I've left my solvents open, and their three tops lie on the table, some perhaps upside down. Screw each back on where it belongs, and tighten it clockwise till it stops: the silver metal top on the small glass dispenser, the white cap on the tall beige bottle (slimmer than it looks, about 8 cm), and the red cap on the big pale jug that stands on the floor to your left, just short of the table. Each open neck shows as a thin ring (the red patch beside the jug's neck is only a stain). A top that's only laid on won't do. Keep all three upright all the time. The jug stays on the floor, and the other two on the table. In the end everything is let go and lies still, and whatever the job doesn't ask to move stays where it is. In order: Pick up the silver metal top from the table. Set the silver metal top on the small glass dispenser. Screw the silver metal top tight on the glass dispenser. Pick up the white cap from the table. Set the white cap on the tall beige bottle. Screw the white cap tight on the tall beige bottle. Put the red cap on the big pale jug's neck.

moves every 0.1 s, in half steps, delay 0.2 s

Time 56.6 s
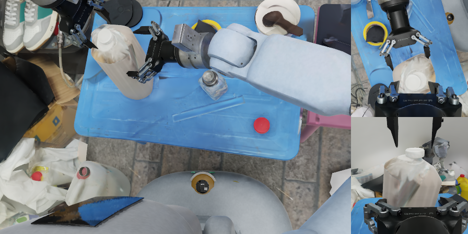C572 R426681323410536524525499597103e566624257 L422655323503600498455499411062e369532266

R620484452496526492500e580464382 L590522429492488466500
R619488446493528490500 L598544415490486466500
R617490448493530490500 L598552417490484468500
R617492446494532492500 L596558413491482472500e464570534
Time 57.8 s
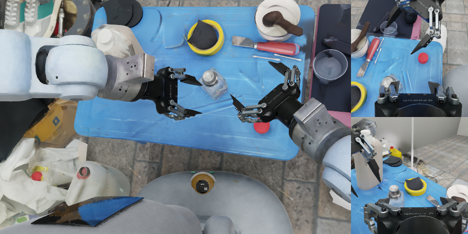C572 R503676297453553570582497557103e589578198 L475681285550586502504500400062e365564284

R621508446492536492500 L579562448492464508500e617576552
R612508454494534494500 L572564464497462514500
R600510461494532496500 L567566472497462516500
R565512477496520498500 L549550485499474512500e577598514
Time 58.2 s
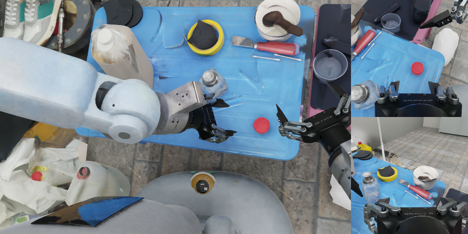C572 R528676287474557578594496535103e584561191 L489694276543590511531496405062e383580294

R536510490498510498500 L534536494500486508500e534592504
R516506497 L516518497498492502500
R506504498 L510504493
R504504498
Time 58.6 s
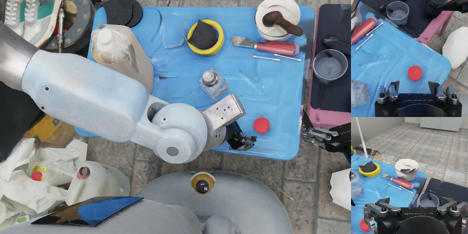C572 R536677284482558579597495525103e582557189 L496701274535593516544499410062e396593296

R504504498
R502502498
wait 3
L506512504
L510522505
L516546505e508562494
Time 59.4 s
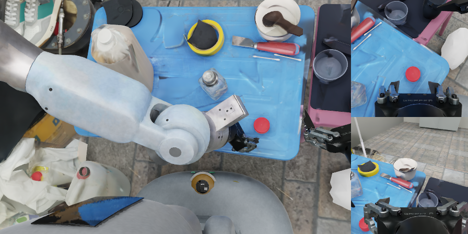C572 R537678284483559579597495525103e582557189 L496702275535592516544499410062e396597296

L522564509e509584489
L518558503
L514538503
L506520500500500502462
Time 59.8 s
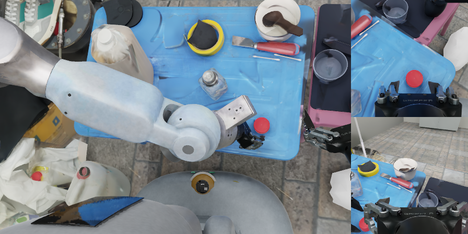C572 R537677284482559579597495525103e582557189 L500711277535592516544499410062e398606295

L500510498500500502462e496528494
L500504496500500500472e492524494
L500502498498498500487
L500500498500500500487
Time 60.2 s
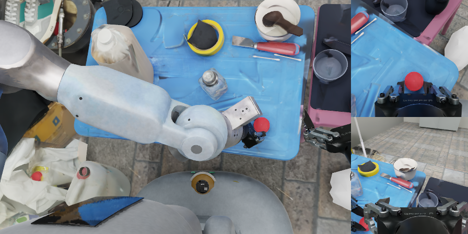C572 R537678284482559579597495525103e582557189 L501714277535592516544499410038e399610294

L500500498500500500487
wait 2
L498484498
L498468498
L478438495496494496490
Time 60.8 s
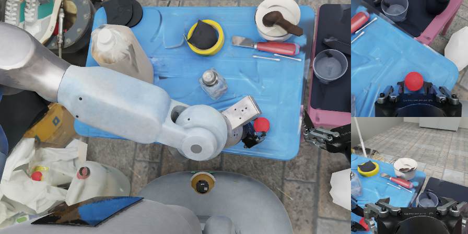C572 R537678284483559579597495525103e582557189 L501713276534593516545499411038e396610294

L453420488492488492490
L421426478485478489490e379490486
L398438465481472487490e354504470
L382458458477466489490
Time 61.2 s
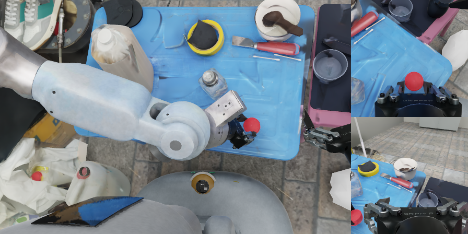C572 R537678284482559579597495525103e582557189 L491700274536592514553492415038e383606293

L382466456475464489490
L380480458476462493490
L380486458476462495490e355510402
L380494458476460497490e364510387
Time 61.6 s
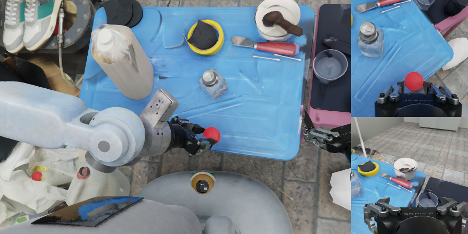C572 R537678284482559579597495525103e582557189 L467694267539592508572475435038e354606281

L380500462476456499490
L384504464476454503490
L380510464476454505490
L382516468478452507490e421482360
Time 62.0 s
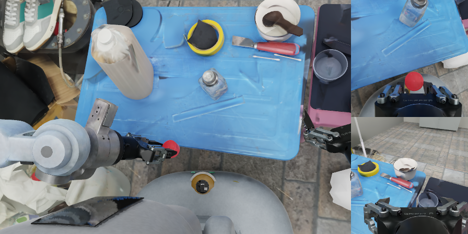C572 R537678284482559579597495525103e582557189 L442694260537593504588466466038e329604258

L382522470480450509490e437480361
L388526474483448513490
L391528476483446515490
L393536476485446517490
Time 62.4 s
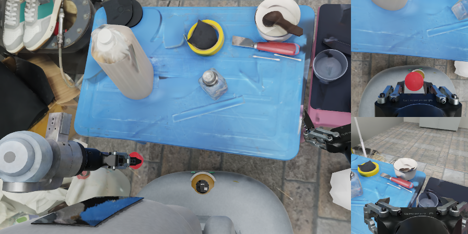C572 R537678284482559579597495525103e582557189 L419698254529595504595470504038e315599232

L393540478487446519490
L395546478489446521490
L397552481493444522490
L403558483495444524490
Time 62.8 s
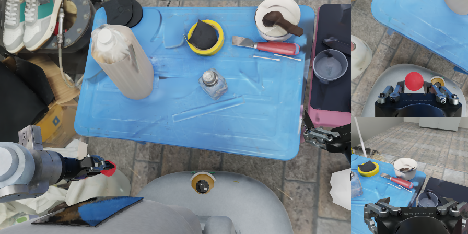C572 R537678284482559579597495525103e582557189 L398705251516599504589484543038e312594218

L407560485497444526490
L413566489501444528490
L417570488505446528490
L425576490509450528490e510556536
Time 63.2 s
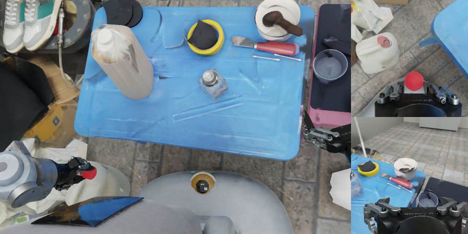C572 R537678284482559579597495525103e582557189 L380717250495600507565498576038e312596217

L428580494510452530490e511592489
L442582497511458527490
L436588497513454527490e553686323
L433584487513452525490e557666327
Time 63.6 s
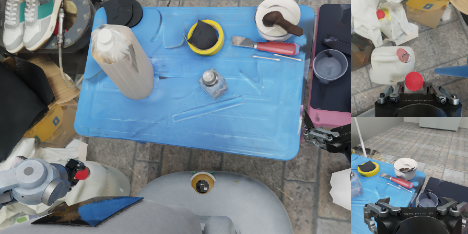C572 R537678284482559579597495525103e582557189 L370729251477597511545501589038e314610218

L419576474509450526490e557636337
L416556458503458522490e543582372
L442530459499476512490e522532429
L477508483498492504490
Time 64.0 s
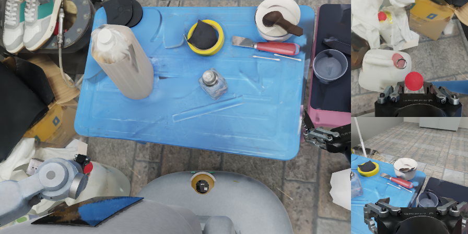C572 R537678284482559579597495525103e582557189 L364740252465593512527498596038e320628204

L496500502
hold
L496500504
L496500502
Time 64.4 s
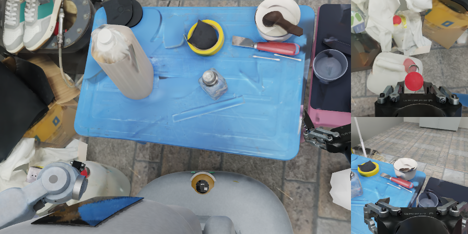C572 R537678284482559579597495525103e582557189 L361741250463593510524499597038e322631197

L496500502
L498500502
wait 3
L488500505
L476500507
L457510512
L447522515e506498464
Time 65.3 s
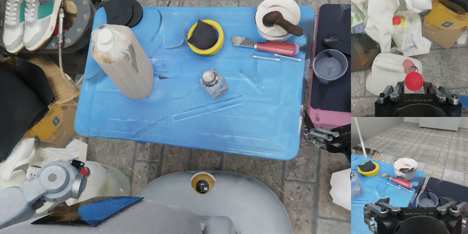C572 R537678284482559579597495525103e582557189 L359741251463592510523499597038e322631196

L454546510e523528451
L474566499
L490576493
L496576494e546558470
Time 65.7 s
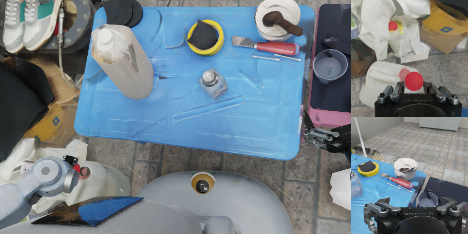C572 R537678284482559579597495525103e582557189 L351750254463592511524498597038e325634191

L502560494e544550466
L499542490
L498520502
L500506502
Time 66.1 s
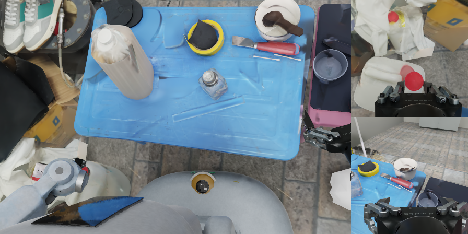C572 R537678284482559579597495525103e582557189 L351761253463592510523499597038e331642187

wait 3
L500502502
L500506502
L500508502e509508489
L500506502502510500490e505500486
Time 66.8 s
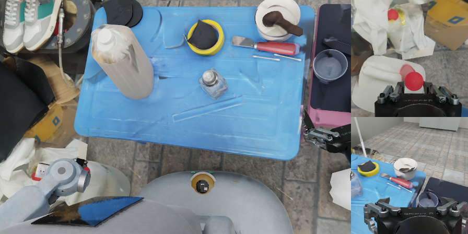C572 R537678284482559579597495525103e582557189 L351763253463592510523499597038e332643186

L500502502502520498490
L498496500500532500490
L498492500500538500490
L500494500500540500490e476462495
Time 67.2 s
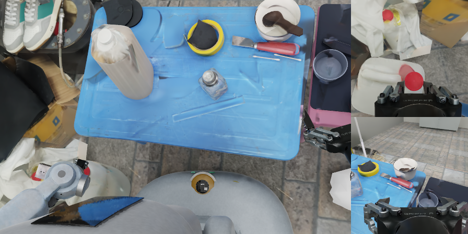C572 R537678284482559579597495525103e582557189 L351763253465592515536499593038e331641185

L500496500500540500490e480464495
L500500500500540500490
L500504500500540500490
L500506500502540500490
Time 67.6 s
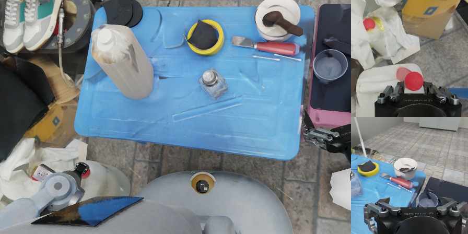C572 R537678284482559579597495525103e582557189 L351763253471593524561499579038e326634185

L500506500502540500490
L500504496500540500490
L500500496498540500490
L500498496498540500490
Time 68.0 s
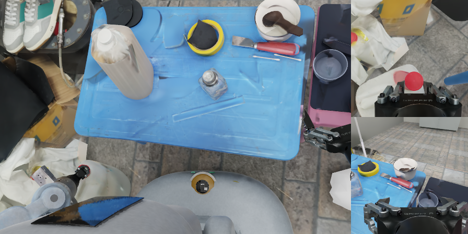C572 R537678284482559579597495525103e582557189 L351763253479592533582498558038e322627188

L500496498500540500490
L500496498500538500490e486468509
L500500500500538500490e490476507
L500506500500538498490
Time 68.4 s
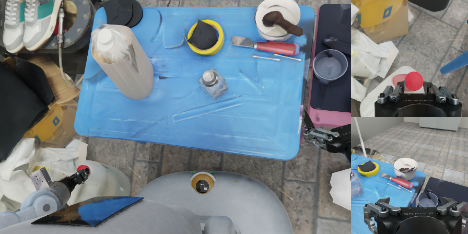C572 R537678284482559579597495525103e582557189 L350763252488592537595499532038e318621191

L500508500500540498490
L500504500500540500490
L500500500500538500490
L502498500500538500490
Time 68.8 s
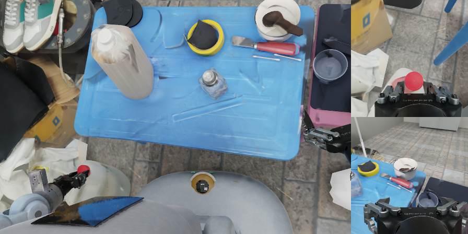C572 R537678284482559579597495525103e582557189 L350764252500592538600499503038e316616194

L502500500500538500490
L502504500500538500490
L502506500500538498490
L502504500500538498490
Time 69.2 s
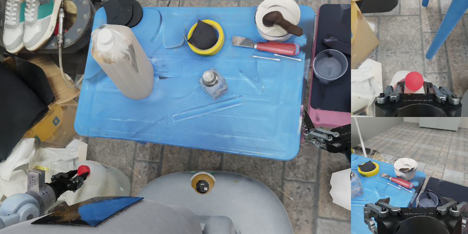C572 R537678284482559579597495525103e582557189 L349764252510592537597500474038e315613197

L502504500500538500490
L502506500498538500490
L502506500498538500490
L502500498500538500490e500502500
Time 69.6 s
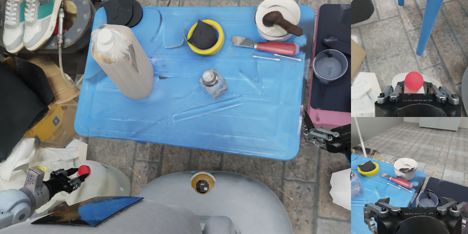C572 R537678284482559579597495525103e582557189 L349765252521592532585499448038e314612199

L500498496500538500490e500500500
L502500496498536500490
L502504496498538498490
L502508496500538498490
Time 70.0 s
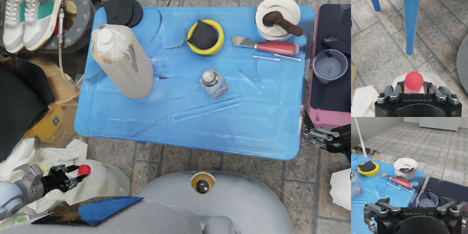C572 R537678284482559579597495525103e582557189 L349764253528593525567500426038e314612201

L502510496500538500490
L502508496498538500490
L502506494498536500490
L502502494500536500490
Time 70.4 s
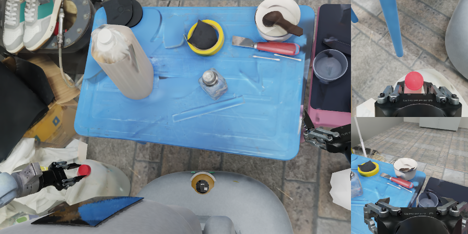C572 R537678284482559579597495525103e582557189 L348765253535592515541499409038e314614203

L502498494500538500490
L502500494498538500490
L502504496498538500490
L500508500498538500490
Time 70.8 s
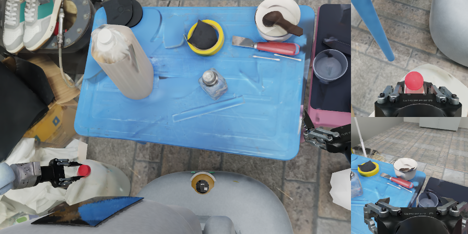C572 R537678284482559579597495525103e582557189 L348764253538592505514499401038e315616205

L498508498500538500490
L498506498500536500490
L500500500500500500490
L500500500500500500490
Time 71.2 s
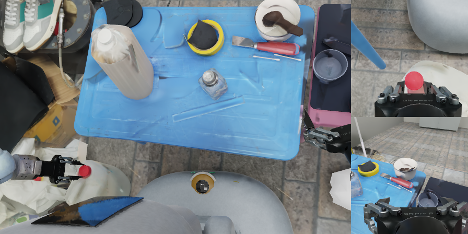C572 R537678284482559579597495525103e582557189 L348765253538592494486499401038e316619207

L500498496500508500490
hold
L500502498498494500490
L500504498498488500490
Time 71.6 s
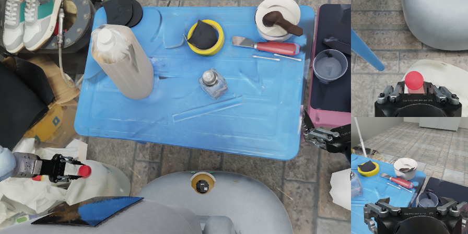C572 R537678284482559579597495525103e582557189 L348765254538592494486499401038e316620207

L500504496500492500490
L500504496
L500502496
L500502496
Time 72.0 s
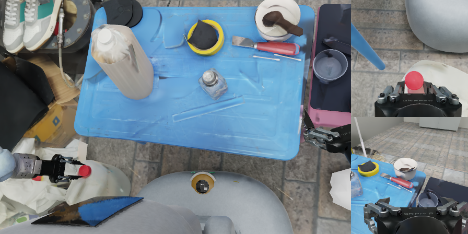C572 R537678284482559579597495525103e582557189 L348765254539592495490499401038e316619207

L500502496
L500504496
L500504496
L500502496
L500502496498506502490
L500502496498514502490
L500504498500520500490
L500500500500500500490
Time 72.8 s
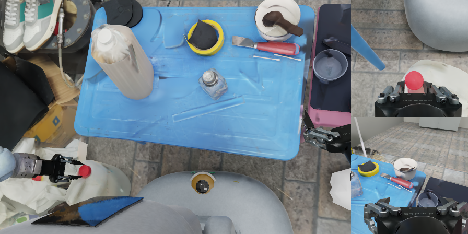C572 R537678284482559579597495525103e582557189 L348765254537592493485498401038e316620207

L500500500500500500490
L500498498
hold
hold
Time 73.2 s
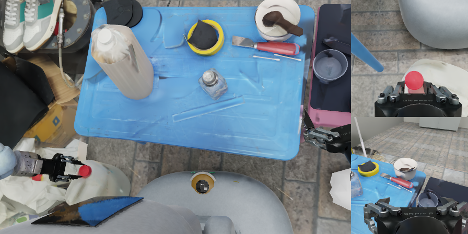C572 R537678284482559579597495525103e582557189 L348765254537592492481499402038e316620208

hold
L500498498500500500525
L500498498500500500525
L502500498500500500520
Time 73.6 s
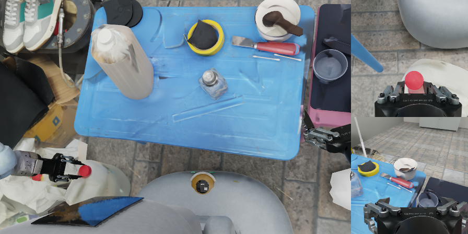C572 R537678284482559579597495525103e582557189 L348764254537592492481499402041e316620208

L504502498500500500506
L504486498
L502472498
L498438500
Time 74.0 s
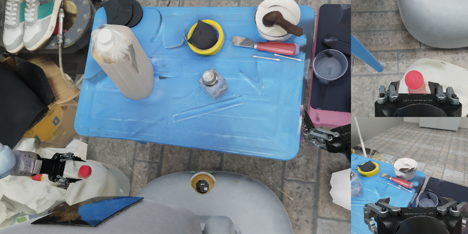C572 R537678284482559579597495525103e582557189 L349763253537592492481499402061e315617208

L500412504
L500400506
L504402502
L504426500
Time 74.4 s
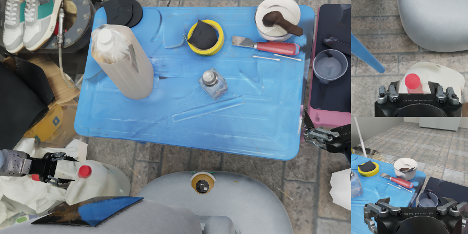C572 R537678284482559579597495525103e582557189 L348748254537593492482499402062e312604209

L504450500
L506478500
L500494500
hold
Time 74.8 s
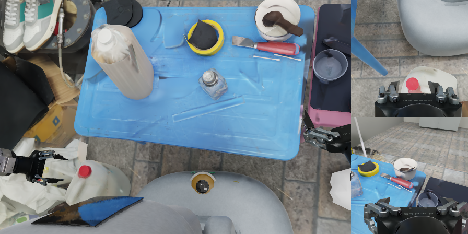C572 R537678284482559579597495525103e582557189 L348737253537592492481499402062e311592210

hold
hold
hold
hold
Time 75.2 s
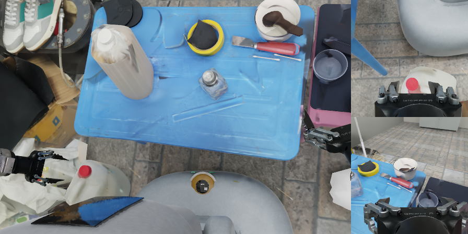C572 R537678284482559579597495525103e582557189 L348737253537592492481499402062e311591210

hold
hold
hold
hold
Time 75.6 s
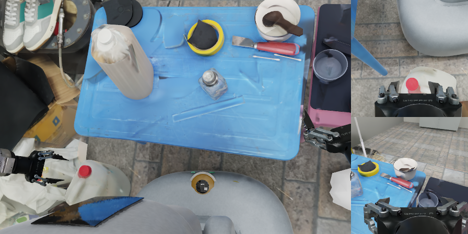C572 R537678284482559579597495525103e582557189 L348737253537592492481499402062e311591210

hold
hold
hold
hold
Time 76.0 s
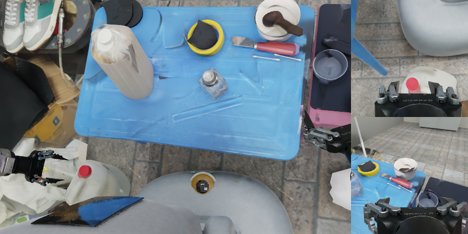C572 R537678284482559579597495525103e582557189 L348737253537593492481499402062e311591210

done
